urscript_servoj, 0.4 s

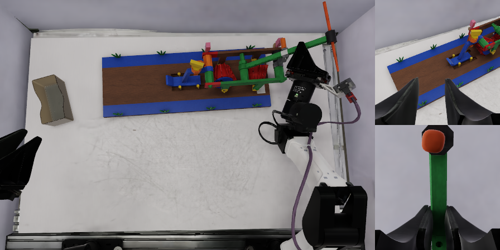R joints 0 123 71 68 18 48, 601 -330 234, 91 -30 29, 4 -64 -77, 14. L joints 10 67 89 -28 36 -2, 340 264 444, 89 -44 -10, -43 -90 9, 23. Camera 310 -6 841, 13 -1 -99, 0 -100 1
servoj([0.0007, 2.1451, 1.2434, 1.1899, 0.3163, 0.8361]) # right
rq_move(214) # right
servoj([0.1722, 1.1775, 1.5556, -0.4856, 0.6236, -0.0326]) # left
rq_move(187) # left

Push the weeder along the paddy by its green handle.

servoj([0.1143, 2.1471, 1.2368, 1.2146, 0.4362, 0.7939]) # right
rq_move(255) # right
rq_move(183) # left
